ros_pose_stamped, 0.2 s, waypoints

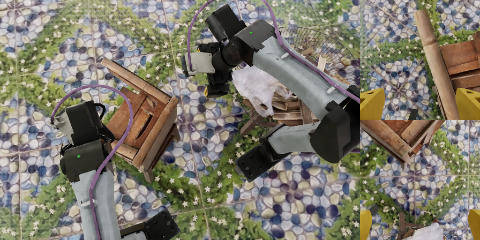R 279 -164 608, 26 32 -91, 91 -39 12, 89. L 292 205 623, 48 20 -85, 25 -96 -9, 65. Camera 25 86 1348, 24 -16 -96, -55 -83 0
right_pose: {position: {x: 0.2786, y: -0.1640, z: 0.6080}, orientation: {x: -0.810, y: -0.547, z: -0.203, w: 0.061}}
right_gripper: {position: 0.0889}
left_pose: {position: {x: 0.2919, y: 0.2046, z: 0.6234}, orientation: {x: -0.956, y: -0.109, z: -0.261, w: 0.076}}
left_gripper: {position: 0.0647}

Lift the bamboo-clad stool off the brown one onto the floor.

right_pose: {position: {x: 0.2822, y: -0.1239, z: 0.5841}, orientation: {x: -0.704, y: -0.673, z: -0.211, w: 0.084}}
right_gripper: {position: 0.0877}
left_pose: {position: {x: 0.3035, y: 0.1939, z: 0.5992}, orientation: {x: -0.934, y: -0.169, z: -0.298, w: 0.102}}
left_gripper: {position: 0.0641}
